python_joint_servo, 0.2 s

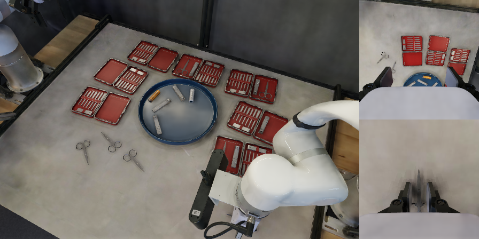R joints 36 -4 -6 17 -8 20 34, -153 -282 14, 0 0 -100, 100 6 1, 22. L joints 0 -37 -1 51 4 91 -2, 19 273 337, 8 9 -99, 99 7 8, 89. Camera -358 -215 703, 50 23 -83, 40 -91 -1
right.servo_j([0.622, -0.072, -0.099, 0.304, -0.133, 0.358, 0.601])
right.gripper.move(0.022)
left.servo_j([0.007, -0.646, -0.024, 0.889, 0.068, 1.583, -0.033])
left.gripper.move(0.089)

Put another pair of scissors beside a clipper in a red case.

right.servo_j([0.622, -0.064, -0.099, 0.304, -0.133, 0.350, 0.601])
right.gripper.move(0.014)
